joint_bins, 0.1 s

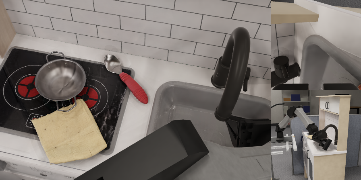R joints -53 142 101 -21 -50 36, 417 -308 77, 79 22 -57, -55 -14 -82, 0. Camera 98 -205 632, 52 12 -85, 23 -97 0

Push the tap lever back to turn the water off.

128 128 127 129 128 129 0
